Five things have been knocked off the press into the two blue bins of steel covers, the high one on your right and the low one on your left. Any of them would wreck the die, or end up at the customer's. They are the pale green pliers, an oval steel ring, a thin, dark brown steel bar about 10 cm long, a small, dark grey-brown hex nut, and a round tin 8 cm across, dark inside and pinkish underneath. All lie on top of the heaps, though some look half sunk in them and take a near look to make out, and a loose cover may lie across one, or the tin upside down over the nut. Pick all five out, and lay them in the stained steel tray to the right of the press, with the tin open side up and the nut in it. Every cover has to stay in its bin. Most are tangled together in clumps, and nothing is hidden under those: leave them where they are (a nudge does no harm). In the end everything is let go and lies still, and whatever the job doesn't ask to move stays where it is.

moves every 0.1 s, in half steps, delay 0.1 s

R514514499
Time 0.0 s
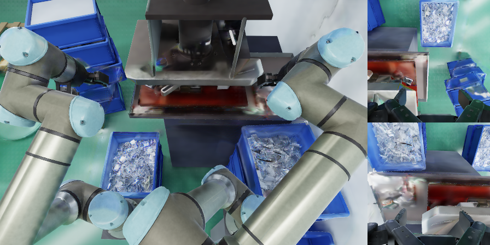C558 R579637371500588548400500501088 L422635374500587549400499502087

R526530499
R553558499498500500500
R569576498
R589596498496502501500
R595604497496502499500
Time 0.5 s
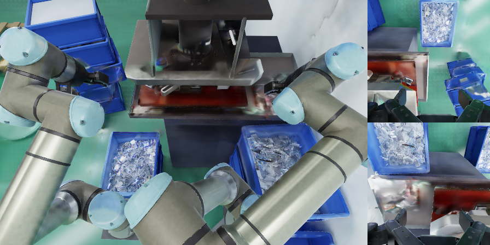C558 R589648370500588547400500502088 L422635374500587549400499502087

R600610498
R599610496496500499500
R599608496496502501500
R599608496
R591600496496502501500
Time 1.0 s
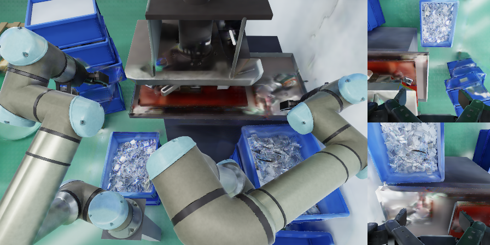C558 R612673370501589545400500503088 L422635374500587549400499502087

R581590498
R559564498
R542546498
R518520500
R508510500
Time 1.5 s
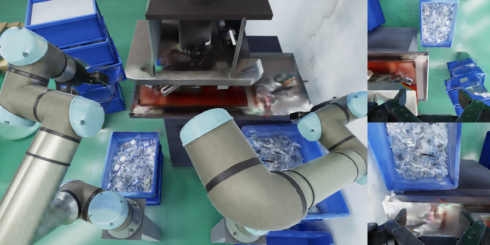C558 R626689369501590543400500503088 L422635374500587549400499502087

hold
hold
R498520490496502501500
R498538480494504501500
R498576458488508502500
R497600445486510503500
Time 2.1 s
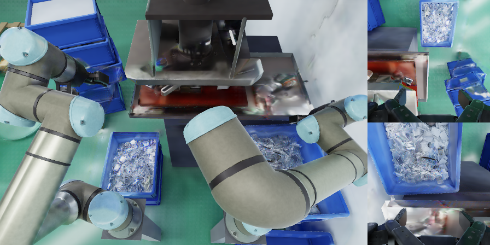C558 R627694367502591541400500505088 L422635374500587549400499502087

R497626433484512503500
R496632429484512503500
R495638425482514504500
R495638425482514504500
R495640425482514504500
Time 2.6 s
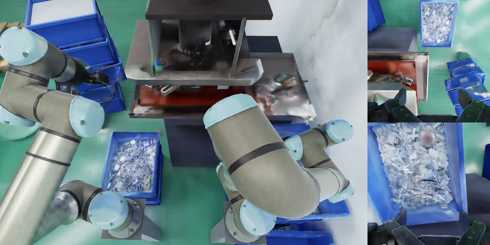C558 R626723352503596529401498515088 L422635374500587549400499502087

R495638425482514504500
R493638426482514504500
R493638426483514506500
R493640426483514506500
R493638426482514504500
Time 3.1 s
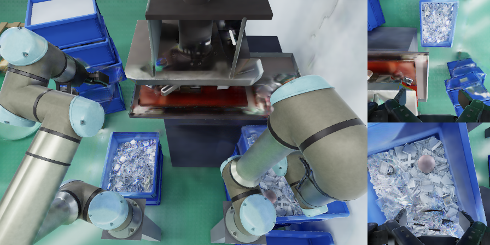C558 R625755335502599515403498526088 L422635374500587549400499502087

R493638426482514504500
R493638426482514504500
R494630438487512505500
R496622450488510502500
R499588474494504501500
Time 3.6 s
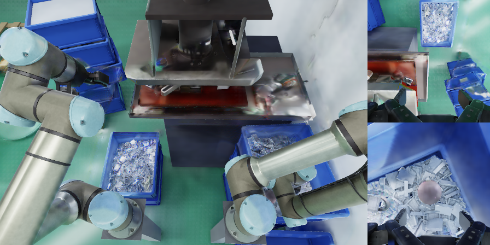C558 R623786319501600502407500536088 L422635374500587549400499502087

R500566488
R500530498
R500514498
hold
hold
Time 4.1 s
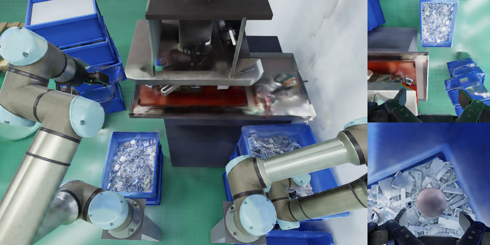C558 R623797316500600500407500537088 L422635374500587549400499502087

hold
R500522500
R500544500
R500570502
R500580502
R500570502
R500552500
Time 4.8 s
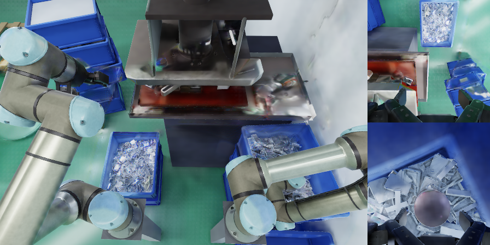C558 R623809317500600500407500537088 L422635374500587549400499502087

R500532500
R500524500
R502514500
R502512500
R502508500
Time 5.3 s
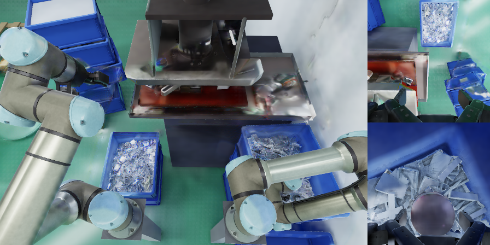C558 R623815316500600500407500537088 L422635374500587549400499502087

R500508502
R502504502
hold
hold
hold
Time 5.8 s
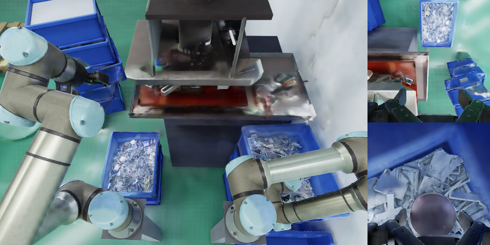C558 R623816317500600500407500537088 L422635374500587549400499502087

R500500500500500500460
R500500498500500500460
R500500498500500500460
R500500498500500500460
R498500500500500500460
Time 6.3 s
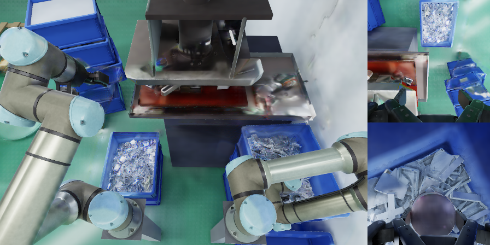C558 R623816316500600500407500537075 L422635374500587549400499502087

R498500500500500500460
R498480502 L518512498497502495464
R498460502 L538524496496504489464
R493426524497518505490 L575550495489508478466
R486408542496536509490 L598564492486510472482
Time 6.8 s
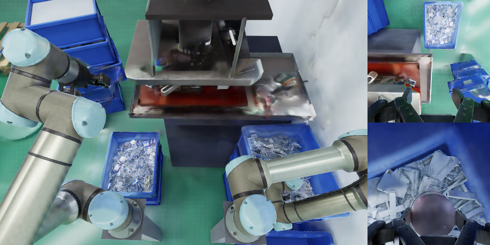C558 R622812317500600500408500538075 L426638373505588547400504503063

R479388569492556512490 L620578490483512467500
R474384581491562514490 L628584488482514463500
R472380591491568514490 L635586489482514461500
R473382589491568516490 L635584489482514461500
R473384589491570516490 L637582491482514463500
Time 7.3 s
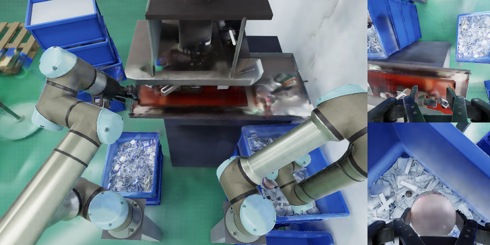C558 R616787333487599496434494575075 L454656371534588534406533511052

R474382591491568516490 L637580491482516461500
R472382591491568514490 L639578492480516461500
R472382591491568514490 L639574492480514461500
R470378586491570516490 L642572494483512467500
R471372577491570516490 L642570494486512470500
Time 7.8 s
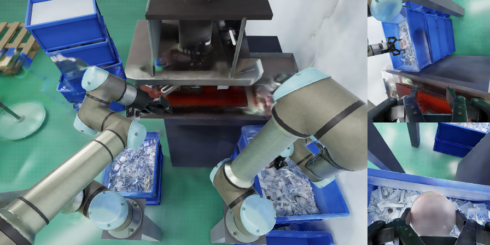C558 R608757356471596500490497599075 L489675369565575514424564514052

R472364563492552512490 L642568496487510474500
R472362555495532507490 L642566498487508476500
R477370537498512502490 L645562499490508480500
R479380527 L645562499490508480500
R486412513 L647556501490508480500
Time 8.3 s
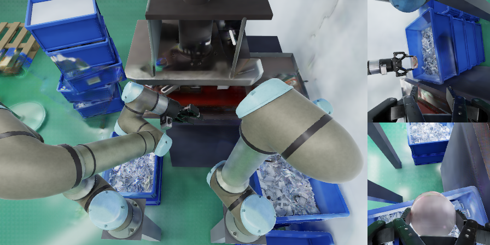C558 R602730366466594505516501599075 L519689369578563504437577513052

R490438510 L647554503487508478500
R497472505 L649552502489508478500
R501486504 L647552503489508478500
L649552502490508480500
L648552505490508480500
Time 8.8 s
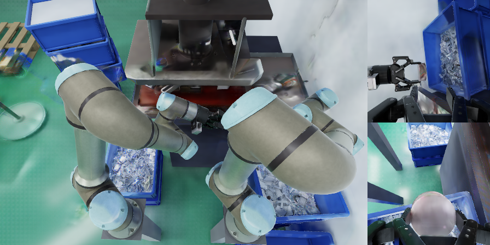C558 R601720368466594505516501599075 L553701370587548494452587509052

L635548503490508482500
L623544502490508482500
L590532502493506487500
L566524501496504491500
L529510500
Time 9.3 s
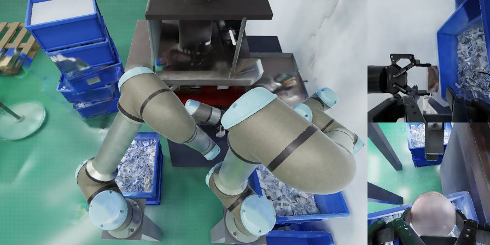C558 R601720368466594505516501599075 L581711371593535486466594506052

L514504499
hold
hold
L522512496
L541522492
L557530490
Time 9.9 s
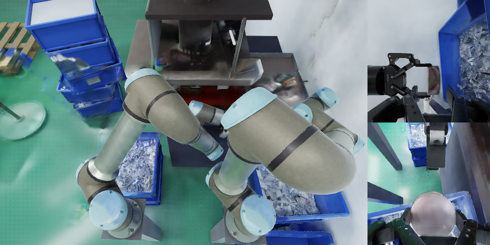C558 R601720368466594505516501599075 L585712370593534485466594505052

L557528490
L549522492
L542518494
L524510497
L510506500
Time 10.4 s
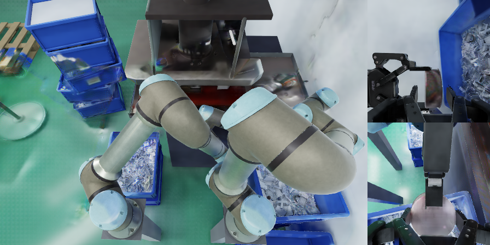C558 R601720368466594505516501599075 L596717368593534485466594506052

hold
hold
L500500500500500500460
L500500500500500500460
L500500500500500500460
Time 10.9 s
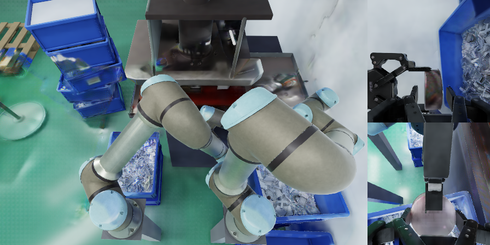C558 R601720368466594505516501599075 L597718368593534485466594506035

L500500500500500500465
L500500500500500500472
L500500500500500500472
L500500500500500500472
hold
R498500498500500500514
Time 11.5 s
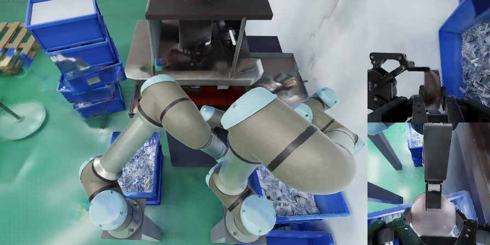C558 R601720368467594505516500599075 L597718368593534486466594505028

R498500498500500500513
R504484497500500500513
R512470498500500500508
R522446500
R526434499
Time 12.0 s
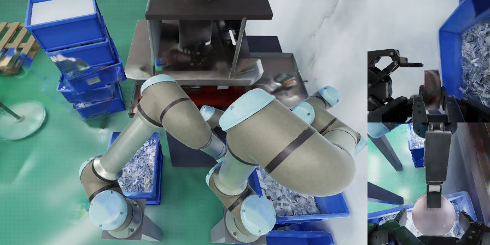C558 R602717367466594505516501599088 L597718368593534485466594505028

R524440499 L500500500514506497490
R520454498 L500500500530510496490
R512478498 L500500500559522490490
R508488498 L500500500577528488490
L500498498597536484490
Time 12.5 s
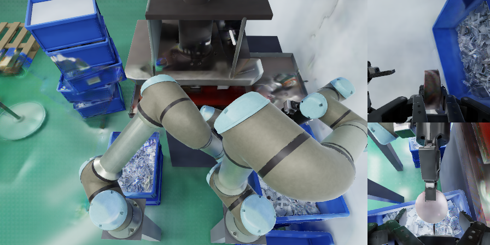C558 R605707367466594505516501599088 L597718368593534485474589538028

L500500500605538485490
L500500500611540482490
L500500500609540484490
L500498500609540482490
L498500500609540484490
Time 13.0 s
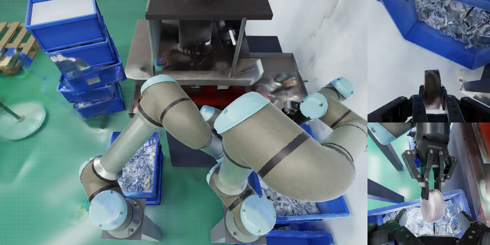C558 R606706367466594505516501599088 L597718368593534486501536593028

L498498500611542484490
L498500500609540484490
L498498500611540482490
L500498500609540482490
L500500500611540484490
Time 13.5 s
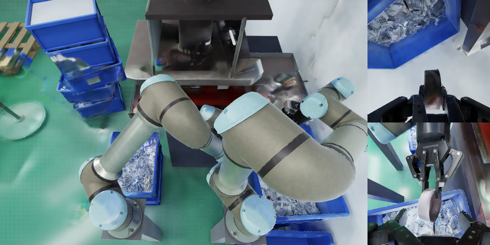C558 R606706367466594505516500599088 L597718368593534486531450581028

L500502500609540484490
L500498500599538484490
L500500500589534486490
L498500500564524491490
L498500500545516493490
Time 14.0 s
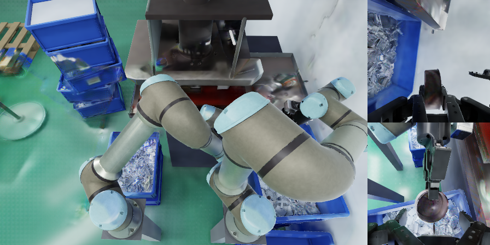C558 R606706367466594505516500599088 L597718368593534485536407510028

L498500498520508498490
L500500500510502498490
hold
hold
hold
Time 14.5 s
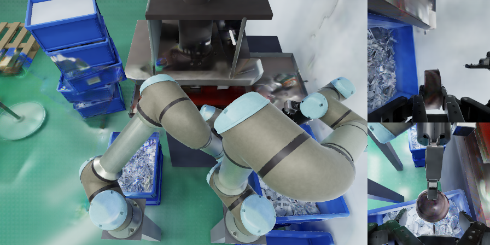C558 R606706367466594505516500599088 L597718369593534486534406495028

hold
R495518503
R491534504
R482556504
R480564504
R480556504
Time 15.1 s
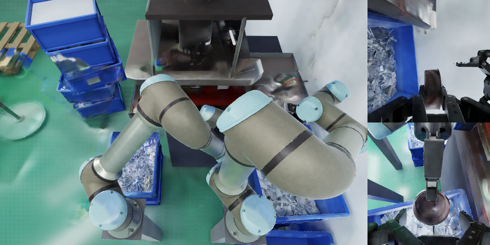C558 R604713368467594505516500599088 L597718369593534486534406495028

R484542503
R488526502
R490522500
R490516500
R492514500
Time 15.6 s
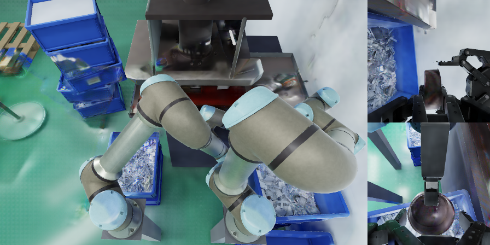C558 R602721368467594505516500599088 L597718369593534486534406495028

R494510499
R494508499
R494506499
R496504499
R496504499
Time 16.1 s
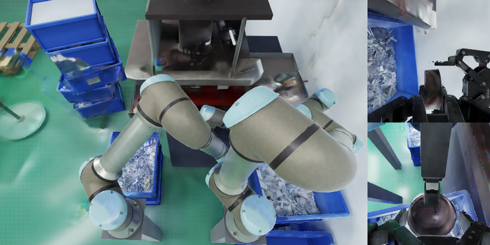C558 R601722369467594505516500599088 L597718369593534486534406495028

R496504499
hold
hold
hold
hold
R500500500500500500460
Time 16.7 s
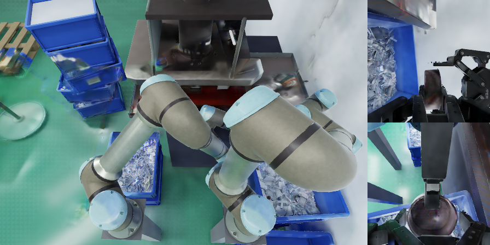C558 R601722368466594505516500599088 L597718369593534486534406495028

R500500500500500500460
R500500500500500500460
R498498502500500500460
R498498502500500500460
R498500502500500500460
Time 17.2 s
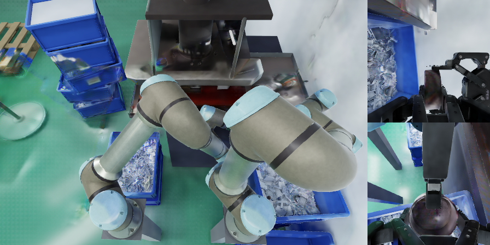C558 R601722368467594505516501599078 L597718369593535486534406495028

R500500502
hold
hold
L502496498
L502496498
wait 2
L502496498
L502496498
L502496498500502500524
L502496498500502500524
L500494498500502500524
L500494502500500500516
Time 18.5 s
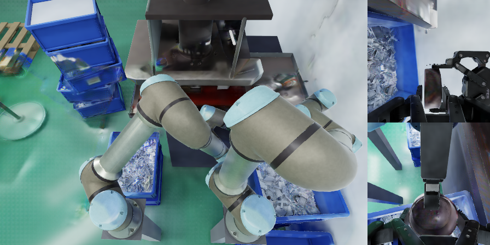C558 R601722368466594505516501599078 L597718368593535485534406495042

L480488504
L458486506
R515500515500504498490 L415470503503498504500
R531500532499508494490 L389462498504496507500
R562502563496516489490 L364452485507494513500
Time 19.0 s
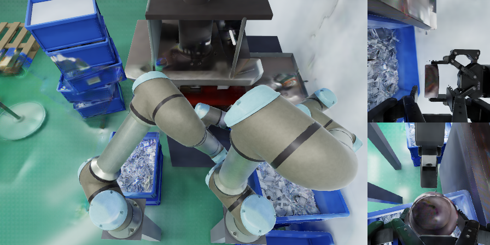C558 R602722370467594505517501599078 L587714369592536486536407494052

R580504584493522485490 L358450476508494517500
R600506602492528483490 L351448471510494518500
R605506607492530483490 L354448473510494518500
R612506610492532481490 L352448473510492518500
R614504609490532482490 L351448471508492519500
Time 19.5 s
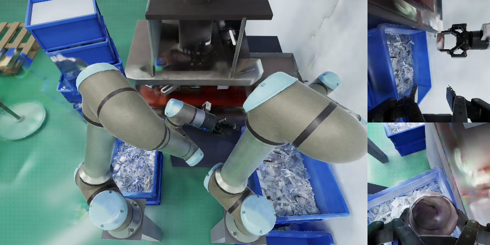C558 R623723391480598506536502593078 L554703363587549493548413490052

R614506608490532482490 L352446475508492519500
R616506607490530482490 L352446477510494518500
R609518606492530479490 L354442483510494518500
R605530605492530479490 L354440485510494518500
R569568578494520489490 L353436491510492520500
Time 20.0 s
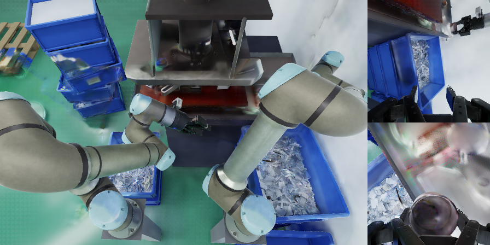C558 R651726419499600501560500580078 L518688357578563502562423487052

R535594552497508496490 L354436493511490522500
R506588521 L355434499514488530500
R501560516 L358428502517486535500
R501532504 L359424508520486539500
R498524502 L360424512518486537500
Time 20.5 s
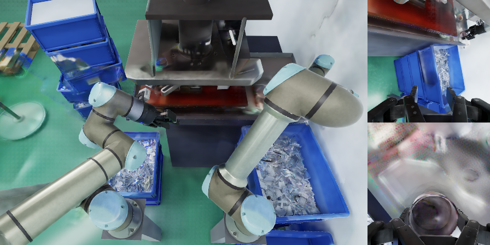C558 R656742426500600500563500578078 L484673357560578517580442486052

R500510500 L360420516518486537500
R500508498 L361420520518486537500
L362418522518486537500
L362418524518486537500
L364416522518486537500
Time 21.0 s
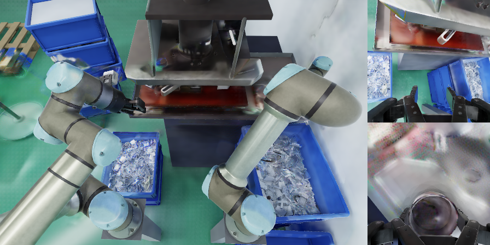C558 R656743426500600500563500578078 L452654361532589534595470490052

L364416522518486539500
L373424520517486535500
L384430520515488532500
L415450513511492522500
L439464510508494517500
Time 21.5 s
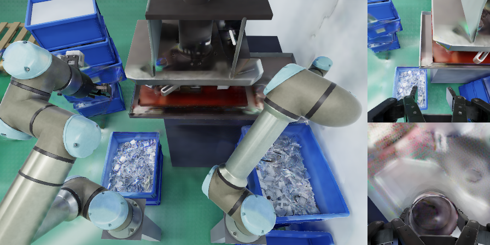C558 R656743426500600500563500578078 L427639366506588547600495496052

L472486504504496507500
L486492501
hold
hold
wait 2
R500498500500502500514
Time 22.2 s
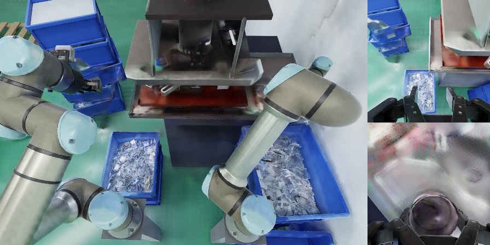C558 R656743426500600500563500578078 L421635366500587549600501499052

R500498500500502500510
R500476498500500500510
R500456498500498500507
R499414484500482500500
R498388472500466500500
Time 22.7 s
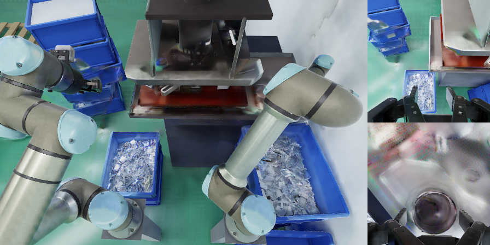C558 R656738425500600499562501578088 L421635366500587549600501499052

R482406422500446500500
R466446382500440500500
R456484354502436500500
R456492356502436498500
R457520358502436500500
